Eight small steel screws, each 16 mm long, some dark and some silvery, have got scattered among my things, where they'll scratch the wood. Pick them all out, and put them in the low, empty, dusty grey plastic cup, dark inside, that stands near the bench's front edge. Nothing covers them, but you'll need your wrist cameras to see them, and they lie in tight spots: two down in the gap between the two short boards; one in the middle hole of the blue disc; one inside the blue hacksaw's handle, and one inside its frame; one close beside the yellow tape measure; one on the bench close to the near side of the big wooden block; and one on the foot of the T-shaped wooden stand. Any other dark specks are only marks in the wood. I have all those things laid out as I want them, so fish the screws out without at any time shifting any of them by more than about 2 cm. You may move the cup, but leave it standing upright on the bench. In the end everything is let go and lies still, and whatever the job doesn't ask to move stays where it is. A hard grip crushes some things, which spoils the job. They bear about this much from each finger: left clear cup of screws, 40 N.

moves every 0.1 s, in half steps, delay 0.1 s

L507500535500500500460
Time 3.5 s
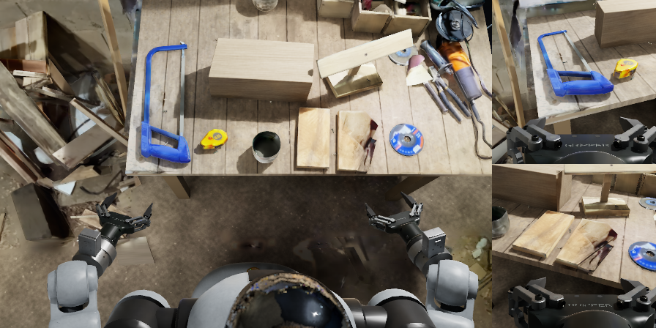C572 R594765312479559578596498528102e591726166 L426764311521559578596502473102e424719164

L513502571500500500460
L522500602502502500460e415556595
L523502612500500500460e386530611
L518504587492504503460
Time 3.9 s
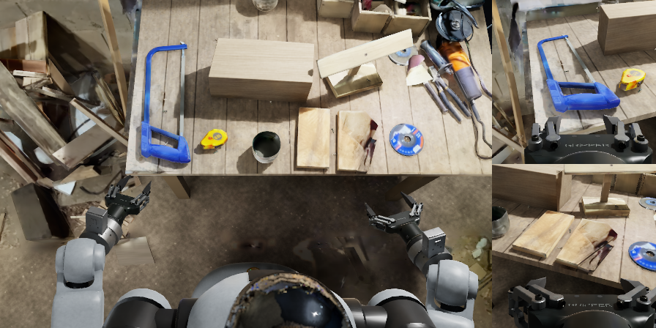C572 R594765312479559578596498528102e591726166 L429764326521558578596502473055e412724177

L514506559486508505463
L507510548481510512479e344378628
L506510546477512512491e362362648
L506510546471514515500
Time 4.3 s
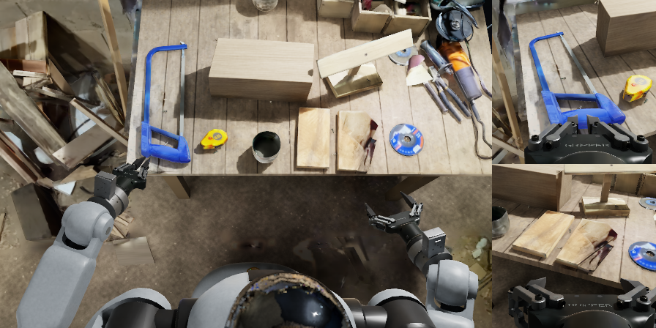C572 R594765312479559578596498528102e591726166 L432764339523567571595502468013e383709202

L502514546469512517500
L498512544473512517500
L495516537475510514500e489324656
L494524539473512515500
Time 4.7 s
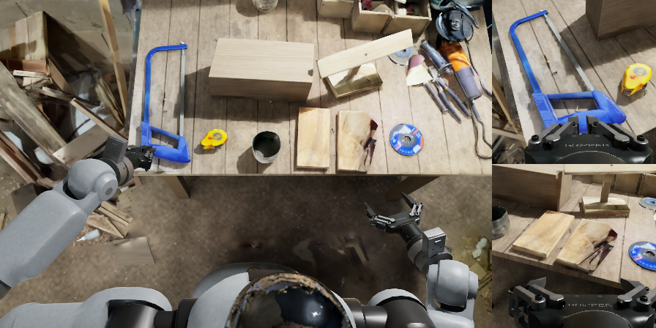C572 R594765312479559578596498528102e591726166 L435766347522582553591503459012e370679236

L500530542469514517500
L496542543466514519500e596364682
L500554538464516520500e618398678
L493562529471512517500
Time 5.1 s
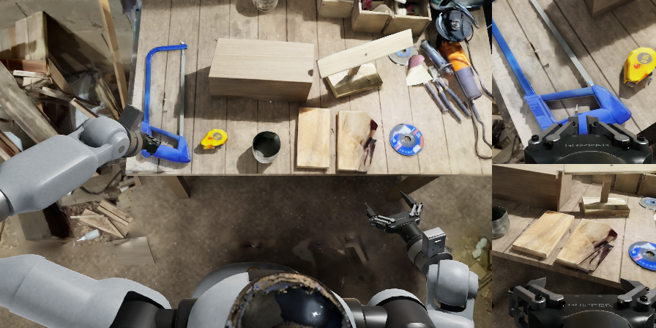C572 R594765312479559578596498528102e591726166 L437773354517594530586501448012e381650270

L492564521481508512500
L495538511490504505500e545496552
L497510508e524490522
L496498504
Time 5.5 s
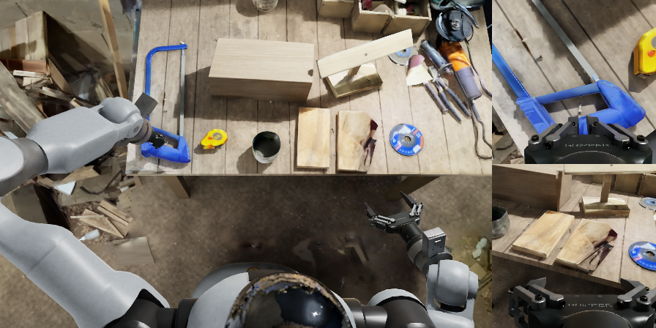C572 R594765312479559578596498528102e591726166 L437783357512598518582500443012e395645288

hold
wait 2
L505518506
L511536511
L509540511e540504540
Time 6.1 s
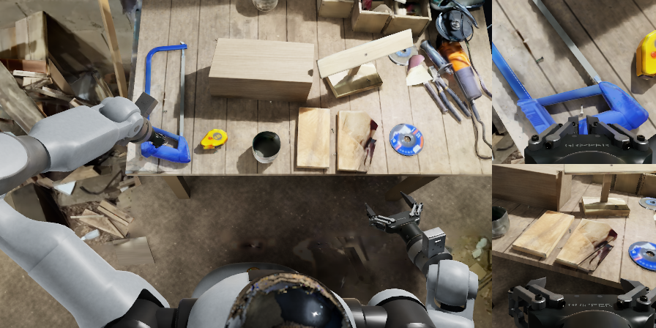C572 R594765312479559578596498528102e591726166 L437785358512598518583500444012e397645290

L505532510e542496538
L499522506
L498518500
L502510502
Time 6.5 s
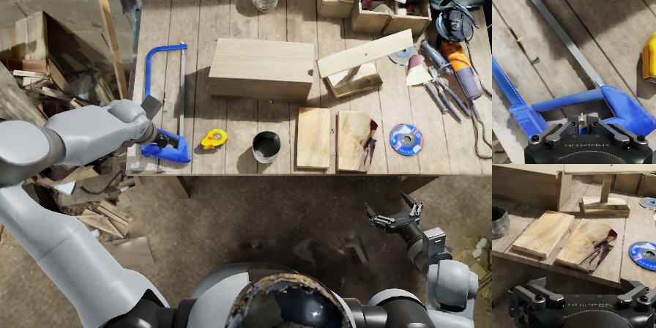C572 R594765312479559578596498528102e591726166 L438790359512598518583500443012e403645296

L502508502e526490516
L502508502e530488519
L498510502
L498508498
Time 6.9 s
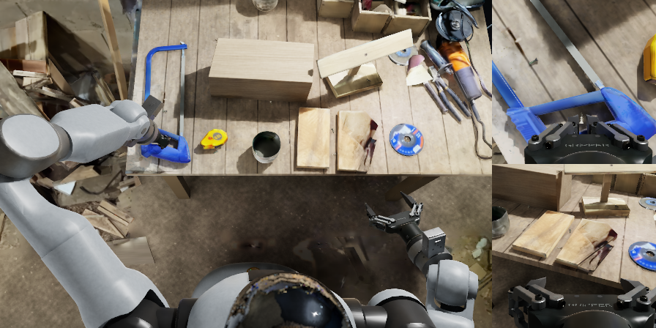C572 R594765312479559578596498528102e591726166 L439792360513597519582500443011e406644298

L498508496
L497508494
L497508494
L497508494
L497508494
L497508494
L497508494
L497508494
L497508494
L497508494
L497508494
L497508494
L497506494
L497502494
L497504494498500500495
L497504494498500500495e517492508
L500506496498500500495e521492510
